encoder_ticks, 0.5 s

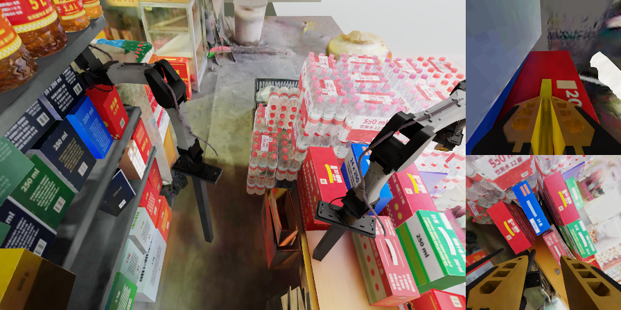R joints -42 82 91 -82 -9 -30, 231 -478 652, 31 -6 -95, -18 -98 0, 45. L joints 89 96 85 -12 -24 -9, -61 818 716, -40 85 -34, 91 42 -2, 9. Camera -547 -77 1250, 61 24 -75, 37 -93 0
1573,2985,3078,1112,1943,1708,45,3062,3140,3017,1916,1772,1948,9

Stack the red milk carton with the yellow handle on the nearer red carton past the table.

1576,2986,3076,1110,1943,1708,45,3066,3112,3026,1922,1775,1963,0
